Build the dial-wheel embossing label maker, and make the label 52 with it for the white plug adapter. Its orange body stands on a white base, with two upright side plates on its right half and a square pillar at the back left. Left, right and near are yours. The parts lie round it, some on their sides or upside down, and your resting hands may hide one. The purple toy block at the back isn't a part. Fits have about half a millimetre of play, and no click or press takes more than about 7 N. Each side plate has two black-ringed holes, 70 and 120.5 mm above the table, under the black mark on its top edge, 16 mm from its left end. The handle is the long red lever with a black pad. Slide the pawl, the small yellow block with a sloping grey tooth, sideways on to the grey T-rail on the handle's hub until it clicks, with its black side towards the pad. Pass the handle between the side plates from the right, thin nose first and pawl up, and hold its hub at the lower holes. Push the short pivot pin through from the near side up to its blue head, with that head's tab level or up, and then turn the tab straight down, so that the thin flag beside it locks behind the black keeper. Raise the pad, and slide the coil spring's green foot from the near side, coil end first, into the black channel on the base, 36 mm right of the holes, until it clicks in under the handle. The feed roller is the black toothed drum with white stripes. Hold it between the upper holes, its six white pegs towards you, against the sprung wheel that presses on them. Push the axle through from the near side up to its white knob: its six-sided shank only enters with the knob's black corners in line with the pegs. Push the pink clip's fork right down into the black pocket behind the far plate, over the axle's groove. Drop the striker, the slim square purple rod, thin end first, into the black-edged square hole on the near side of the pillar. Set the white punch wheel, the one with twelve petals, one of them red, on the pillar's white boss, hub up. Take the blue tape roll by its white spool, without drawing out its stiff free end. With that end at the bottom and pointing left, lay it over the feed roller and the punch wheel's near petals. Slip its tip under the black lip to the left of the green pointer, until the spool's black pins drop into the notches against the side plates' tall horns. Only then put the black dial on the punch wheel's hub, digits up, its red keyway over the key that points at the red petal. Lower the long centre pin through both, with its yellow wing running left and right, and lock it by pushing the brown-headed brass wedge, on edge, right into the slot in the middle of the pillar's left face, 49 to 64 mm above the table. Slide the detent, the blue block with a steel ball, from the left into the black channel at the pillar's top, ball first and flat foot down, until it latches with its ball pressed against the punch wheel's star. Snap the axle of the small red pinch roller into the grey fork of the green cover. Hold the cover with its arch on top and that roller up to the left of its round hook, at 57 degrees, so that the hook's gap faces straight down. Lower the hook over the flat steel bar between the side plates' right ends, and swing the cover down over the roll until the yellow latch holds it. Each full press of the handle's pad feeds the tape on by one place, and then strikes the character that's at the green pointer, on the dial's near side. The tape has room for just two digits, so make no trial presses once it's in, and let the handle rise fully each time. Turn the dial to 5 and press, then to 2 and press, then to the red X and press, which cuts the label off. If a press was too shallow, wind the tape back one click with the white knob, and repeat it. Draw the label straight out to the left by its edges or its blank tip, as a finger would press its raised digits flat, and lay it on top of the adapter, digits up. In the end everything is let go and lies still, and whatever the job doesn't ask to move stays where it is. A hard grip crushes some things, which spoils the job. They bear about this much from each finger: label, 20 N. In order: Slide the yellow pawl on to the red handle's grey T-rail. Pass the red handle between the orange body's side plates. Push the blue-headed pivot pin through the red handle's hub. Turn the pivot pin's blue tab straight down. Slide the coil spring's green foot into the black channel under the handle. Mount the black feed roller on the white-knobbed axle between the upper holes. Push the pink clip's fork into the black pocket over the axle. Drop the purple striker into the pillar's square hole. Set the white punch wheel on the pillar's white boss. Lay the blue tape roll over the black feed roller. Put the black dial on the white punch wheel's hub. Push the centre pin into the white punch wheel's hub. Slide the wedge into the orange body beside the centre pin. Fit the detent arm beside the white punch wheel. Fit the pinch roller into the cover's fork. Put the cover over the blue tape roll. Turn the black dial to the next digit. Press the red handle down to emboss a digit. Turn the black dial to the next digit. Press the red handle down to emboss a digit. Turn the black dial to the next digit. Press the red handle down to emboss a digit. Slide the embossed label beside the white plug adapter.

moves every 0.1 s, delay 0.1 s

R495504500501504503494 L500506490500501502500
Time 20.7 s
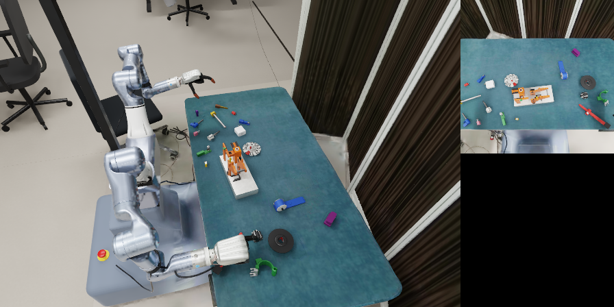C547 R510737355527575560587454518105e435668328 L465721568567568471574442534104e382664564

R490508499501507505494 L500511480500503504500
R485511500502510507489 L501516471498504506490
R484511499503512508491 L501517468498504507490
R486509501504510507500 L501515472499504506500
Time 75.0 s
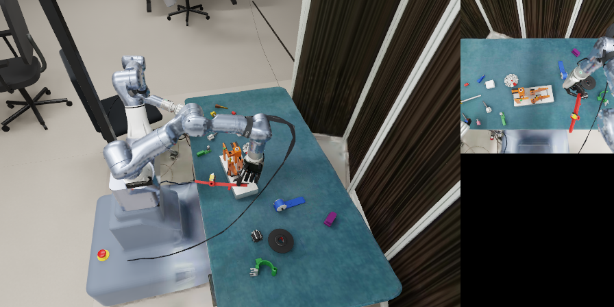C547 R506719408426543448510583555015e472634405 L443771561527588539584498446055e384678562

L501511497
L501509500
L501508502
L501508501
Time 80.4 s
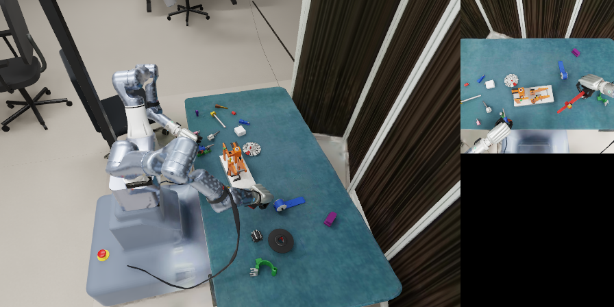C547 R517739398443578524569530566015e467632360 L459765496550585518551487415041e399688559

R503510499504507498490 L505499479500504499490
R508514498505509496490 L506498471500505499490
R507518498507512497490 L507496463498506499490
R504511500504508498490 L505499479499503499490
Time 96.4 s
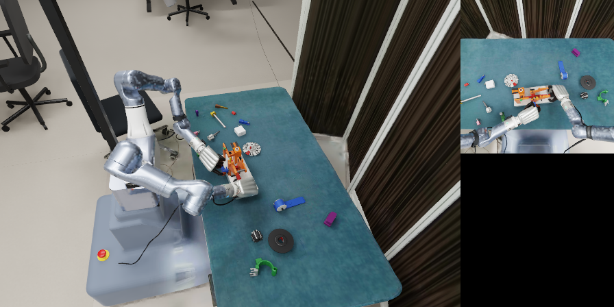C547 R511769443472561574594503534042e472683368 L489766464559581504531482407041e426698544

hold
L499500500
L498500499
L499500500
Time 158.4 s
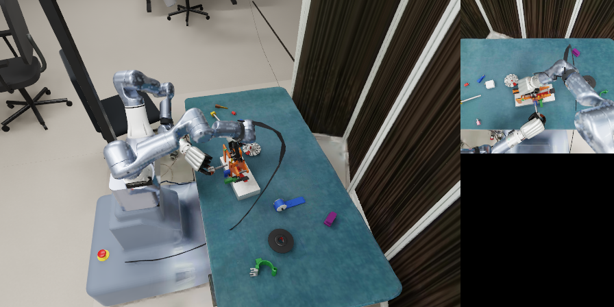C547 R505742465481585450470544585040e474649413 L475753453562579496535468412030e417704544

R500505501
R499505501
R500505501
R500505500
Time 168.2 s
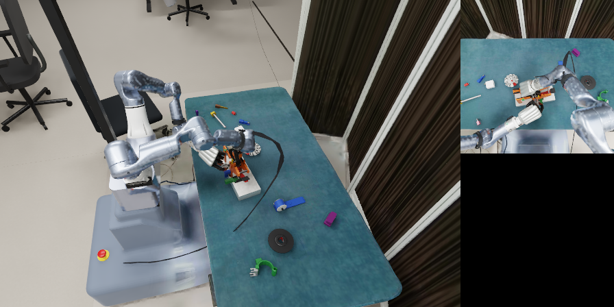C547 R505753465481585450470543585047e475657413 L491754458564575488533458415030e425701541

hold
hold
hold
L499500501501500499490
L497499502502499498490
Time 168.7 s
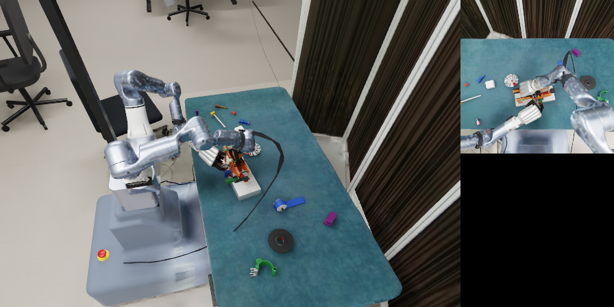C547 R505753465481585450470543585047e475657413 L491754458564576487533458415030e425701541

L500499502
L504499503
L507499504
L509499505
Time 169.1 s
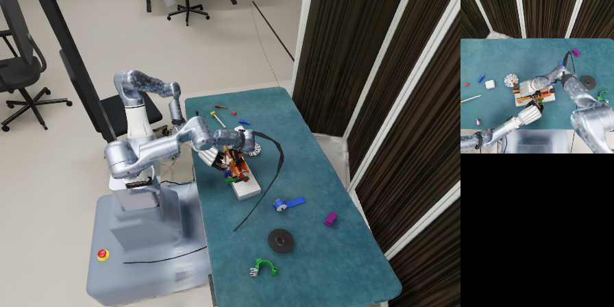C547 R505753465481585450470543585047e475657413 L491754458565575488532459415030e425701541

L509499505
L500500500500500500490
L500500500
hold
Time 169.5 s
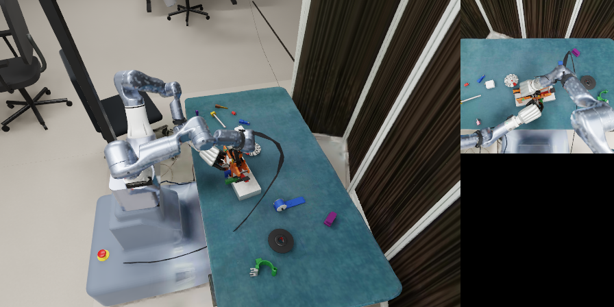C547 R505753465481585450470543585047e475657413 L492754458565575488532459415030e426701541

hold
L499499501
L497499502500498500490
L500499503
L500500500500500500490
L500500500
hold
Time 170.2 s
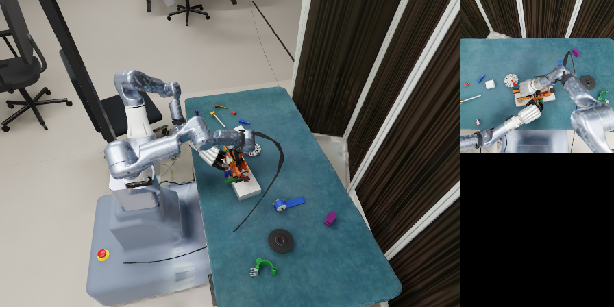C547 R505753465481585450470543585047e475657413 L492753459565575488533458415031e425701541

hold
L499500500500498500490
L498500500500496499490
L500500501499497500490
L500500500500500500490
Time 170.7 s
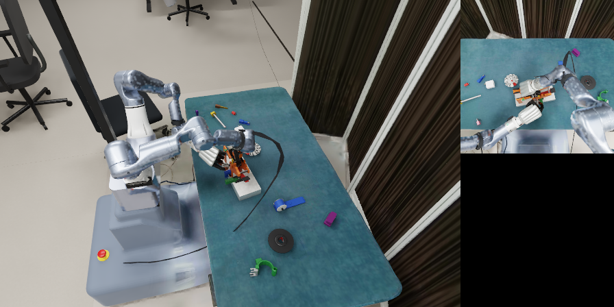C547 R505753465481585450470543585047e475657413 L492753459566575490535458416030e424702540

L500500500500500500490
hold
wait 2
L499500500500502501490
L497500501500505502490
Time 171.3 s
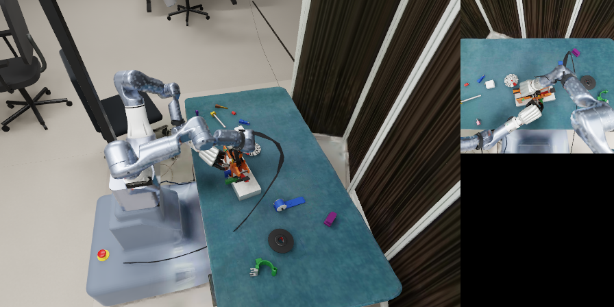C547 R505753465481585450470543585047e475657413 L492753459565575489534458416030e425702541

L500500502500504501490
L504500501
L503500501
L504500502
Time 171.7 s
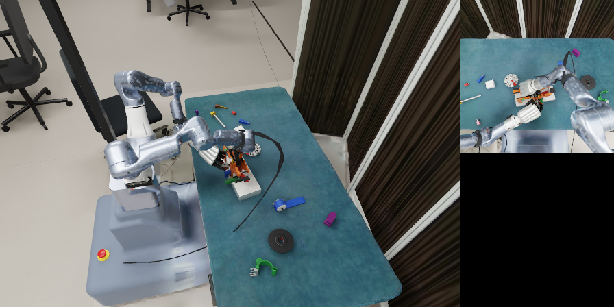C547 R505753465481585450470543585047e475657413 L492753459564576487532458415030e426700541

L504499502
L504499502
L504499502
L505499502
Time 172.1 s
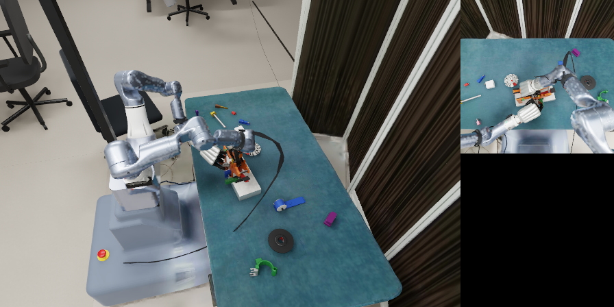C547 R505753465481585450470543585047e475657413 L492754459564576487532458415030e427700541

L505499502
L503499502
L503499501
L503499501
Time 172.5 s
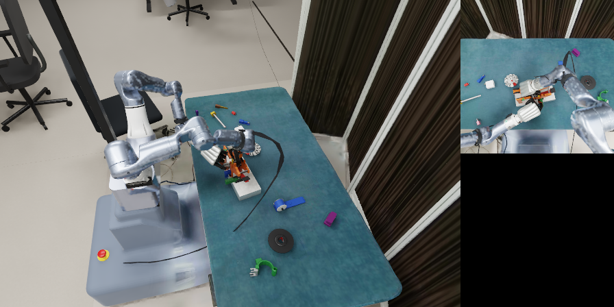C547 R505753465481585450470543585047e475657413 L493754460564576487532458415030e427700541

L500500500
L500500500
hold
hold
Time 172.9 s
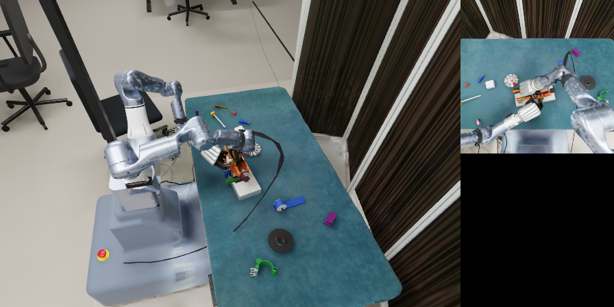C547 R505753465481585450470543585047e475657413 L493754460564576487532459415030e427700541

hold
L500500500500500500514
L500500500500500500513
L500500500500500500510
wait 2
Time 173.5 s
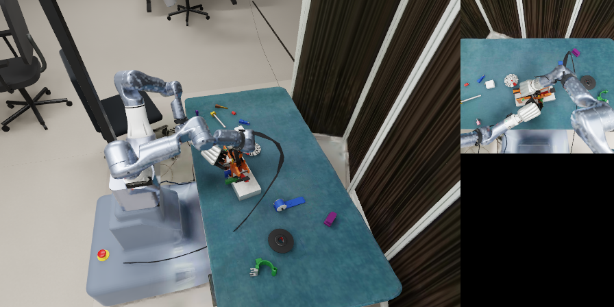C547 R505753465481585450470543585047e475657413 L494754460564576487532458415033e427700541

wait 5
L497500499
L494500498
L495500498
L494501497
L493501496
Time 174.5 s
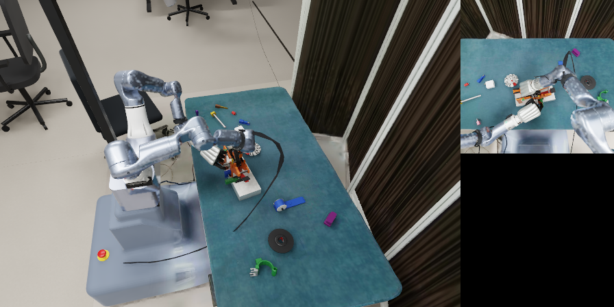C547 R505753465481585450470543585047e475657413 L492753459565575487532458415033e426700541

L494501497
L494500497
L493500497
L495501497
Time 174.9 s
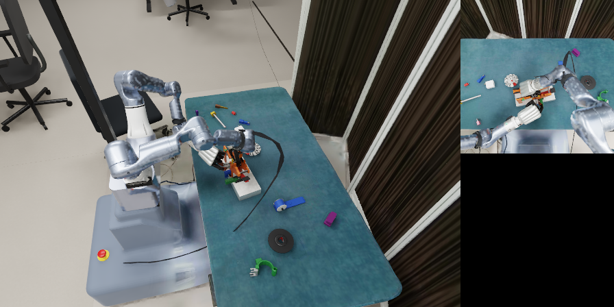C547 R505753465481585450470543585047e475657413 L490753459564576487532459415033e425701541

L495500497
L493500497
L494500497
L498501497500501500464
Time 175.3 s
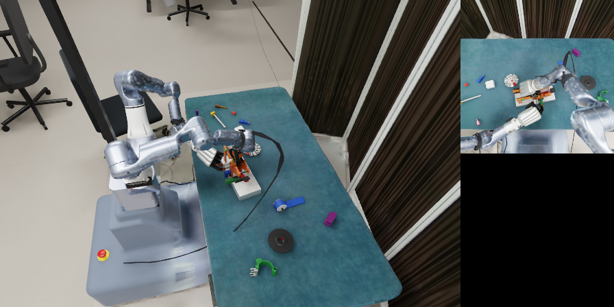C547 R505753465481585450470543585047e475657413 L488754458564576488532459415033e425701541

L500502496500501500464
L501501498500501500494
L502500499
L503499500
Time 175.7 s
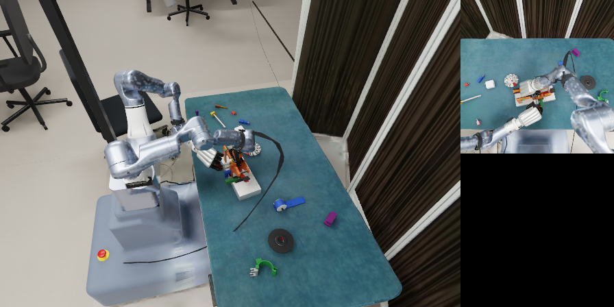C547 R505753465481585450470543585047e475657413 L489755458564576487532459414000e425701541

L503498500
L503498500
L503498501
L502498500
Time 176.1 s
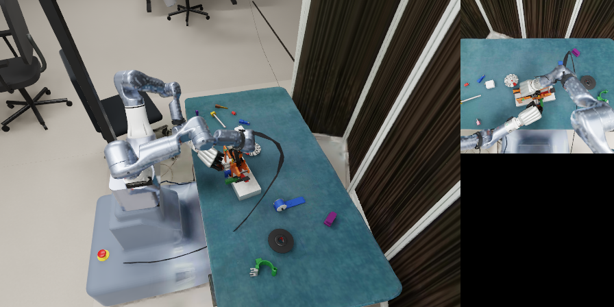C547 R505753465481585450470543585047e475657413 L490755458564576487531459414000e426701541

L502498500
L502499500
L503499500
L503498501
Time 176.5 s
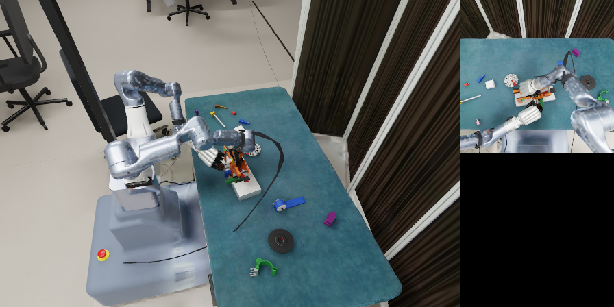C547 R505753465481585450470543585047e475657413 L490755458563576487531459414000e426701540

L503498501
L503498501
L504498501
L504498502
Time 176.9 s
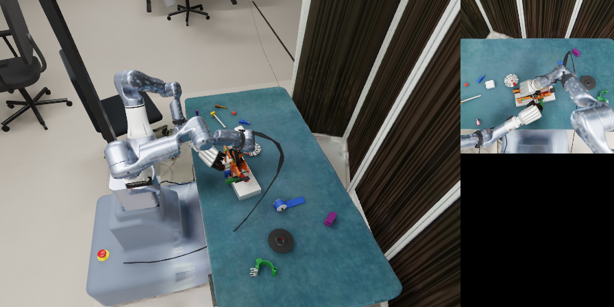C547 R505753465481585450470543585047e475657413 L491755458563576487531459414000e426701540

L504498502
L505498503
L505499503
L500500500500500500500
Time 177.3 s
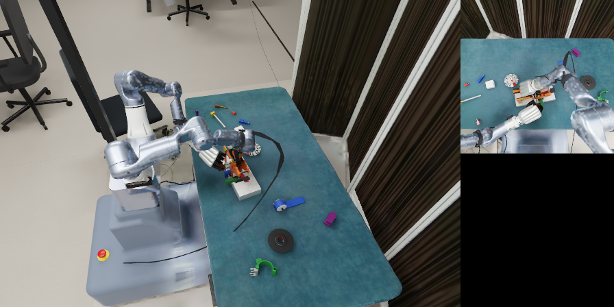C547 R505753465481585450470543585047e475657413 L491755458563576486531459414000e427701540

L500500500
hold
hold
R500486500 L489494503
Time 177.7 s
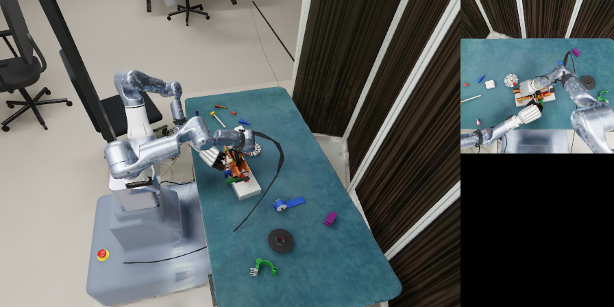C547 R505753465481585450470543585047e475655413 L491755458563576486531459414000e426700541

R501473501 L477489506
R502468501501500499500 L476495517502498501514
R505471499 L482503528504496501507
R504473499502502499500 L485506531505495501500
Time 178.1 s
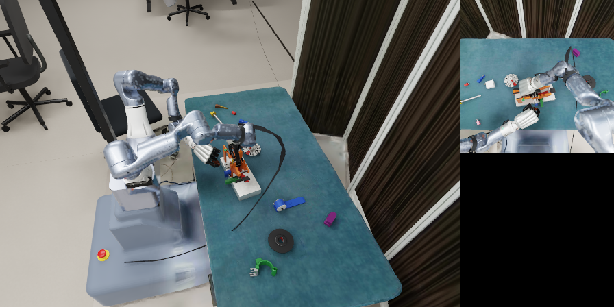C547 R505743465481585451469542585048e475649412 L484753463564577489533461414003e422698546

R506477496506504498500 L484505530505496500500
R509481492509507497500 L484505531504496500505
R510483489510509498500 L484506532504495501505
R510484489510509498500 L484505531504495501506
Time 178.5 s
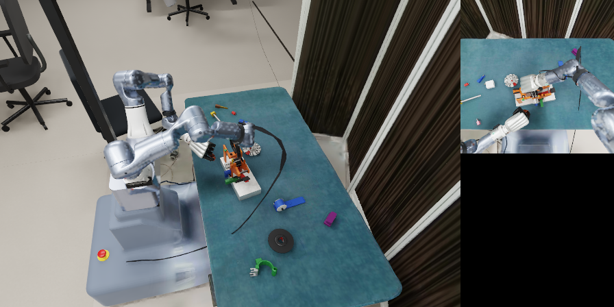C547 R507735463481589460475535590048e475640405 L478756476563577499539468413004e415695552

R509484490510509499500 L484505531504496500506
R509485490510509499500 L484505531505496500500
R510485490510509498505 L484505531505496500507
R509485489510509498505 L483505531504496501507
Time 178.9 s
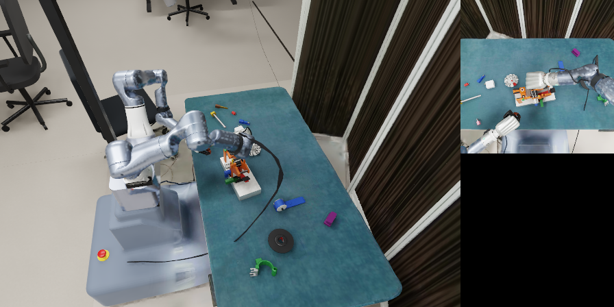C547 R510729459479595475486522596048e475636392 L471758489562578509544474414007e407692556

R509485489511508498500 L484506531505495500500
R509486489510509498500 L484506531505495500507
R509487489510509499500 L484505531504496501507
R509487490510509499500 L484505532504496501505
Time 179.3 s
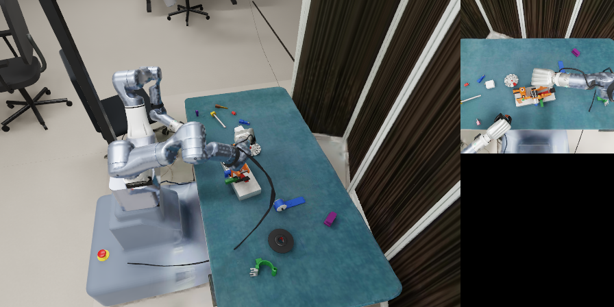C547 R513722455481598494498505600049e474635377 L464761504561577520551482416014e400689559

R510489488509510499505 L484505532505496500507
R510490488509510499505 L484505531505496500507
R511492487508510499500 L484505530504495500505
R513498486506512500505 L484506530504495500507
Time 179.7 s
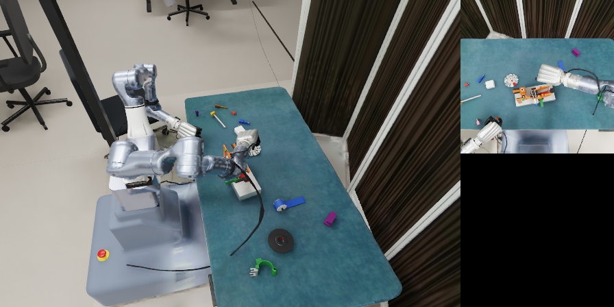C547 R517718450483598510510492599050e472638366 L458764518559576529556488418018e394686560

R514502486505513501505 L484506531505496500507
R514505486504513501500 L484505531505496501505
R514511487502513502500 L484505530504496501507
R515517487500514504500 L484505531504495500507
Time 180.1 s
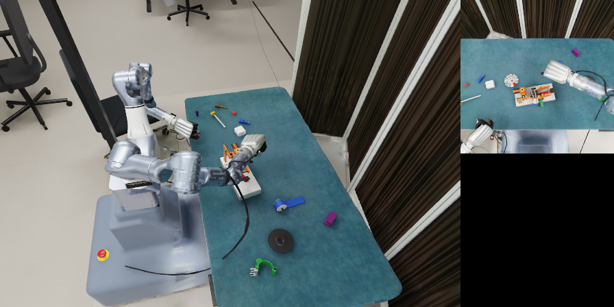C547 R524719445486597518528486595052e471643359 L451767531556574538561494421024e389686560

R513517488499513504500 L486504528504496500505
R514521487497514504505 L487504523503497500506
R516526487496515505505 L489504522503497500505
R509521492498511507500 L492503513502498500500
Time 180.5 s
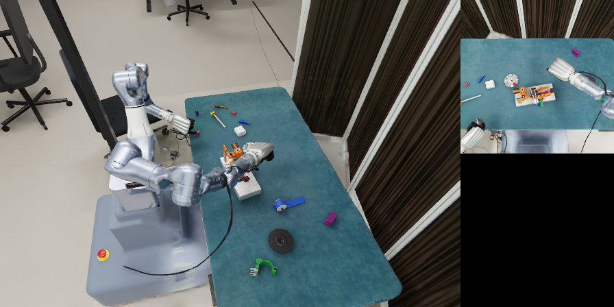C547 R531727439487598516547491588053e471649357 L446769542553572545565499424027e386686560

R510521492498511506500 L497500504
R517525488496514504500
R512521490497511504500
R512520490496510504500
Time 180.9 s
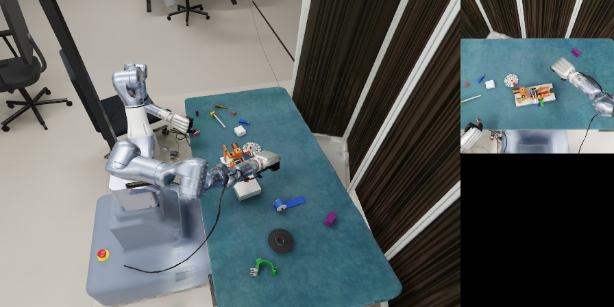C547 R536735435483597516561498579053e474650364 L445769544553571546566500425027e385686560

R517525488495513504500
R513521490496511503500
R513520491496511503505
R517524488495513504505
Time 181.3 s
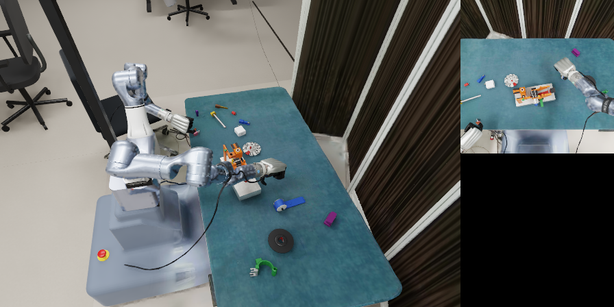C547 R542743431481597514574505567054e478650374 L445769544553571546566500425027e385686560

R513520491496510503500
R512520491496510503500
R516524489496513504500
R513520491496510503500
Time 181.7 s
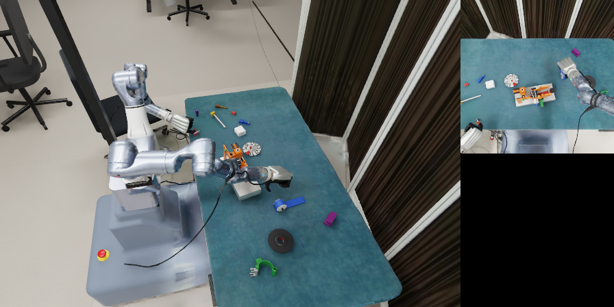C547 R549752426479597512585512552055e480653385 L445769544553571546566500425028e385686560

R510517494497508503505
R510516494497508503505
R509515494497507502500
R507512496497505502500
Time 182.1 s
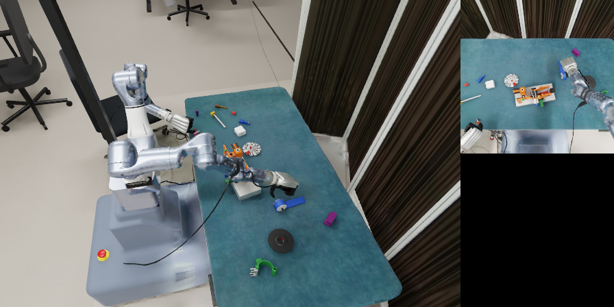C547 R554758423478597511590516541056e480658394 L445769544553571546566499425028e385686560

R504509498498503502500
R504506499499502501500
R503507498499502501500
R503507498499503502500
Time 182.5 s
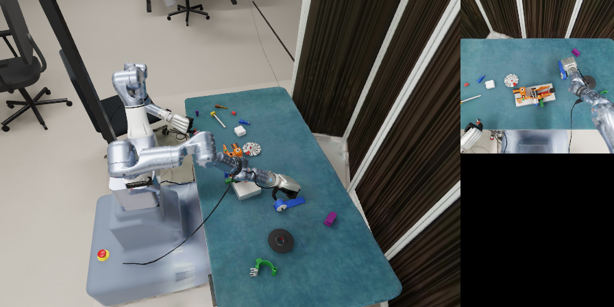C547 R556761421477597510592518536057e479661399 L445769544553571546566499425028e385686560

R503506499499503502500
R503505500499502501500
R503506499499502501500
R501505500
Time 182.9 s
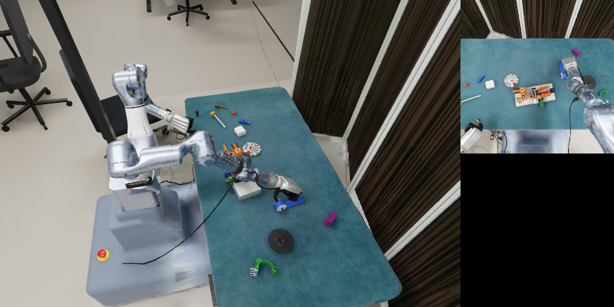C547 R557763420475596511593520531057e478664403 L445769544553571546566499425028e385686560

R500502501
R499501502
hold
hold
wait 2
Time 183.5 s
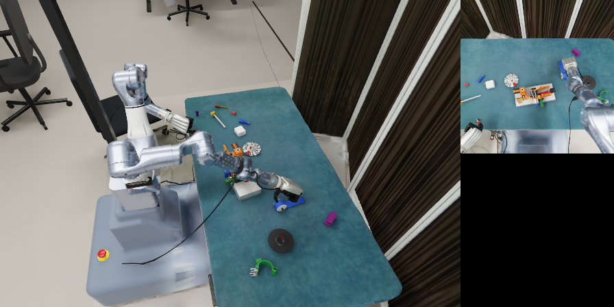C547 R557764420475596510593521531057e478665404 L445769544553571546566499425028e385686560

hold
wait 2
R496498488
R492496476
R491494467
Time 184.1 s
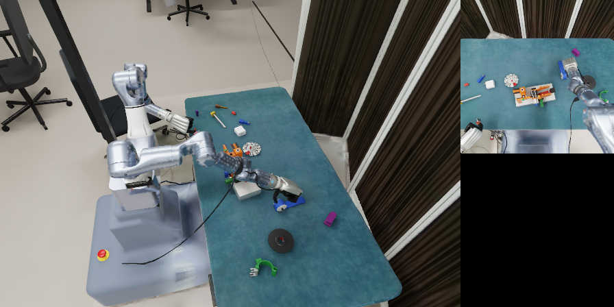C547 R556763418475596509592521532057e479663401 L445769544553571546566499425028e385686560

R490493465
R490494468
R490494468
R490493467
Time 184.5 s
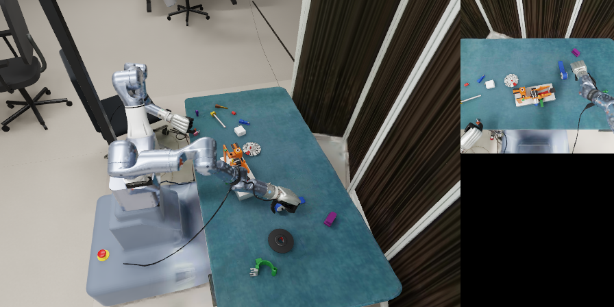C547 R552761405475596509592521532057e480658388 L445769544553571546566499425028e385686560

R490493464
R490492464
R489493465
R489493465
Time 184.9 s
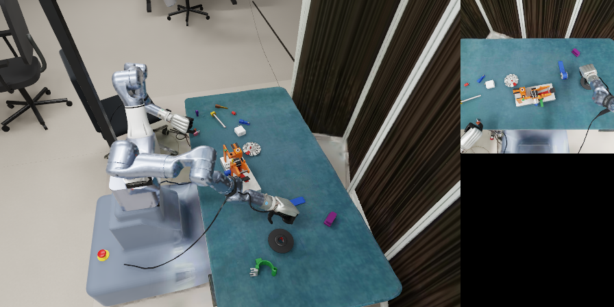C547 R547759389475596509592521532057e478653373 L445769544553571546566499425028e385686560

R490493467
R492493470
R493494476
R493496481
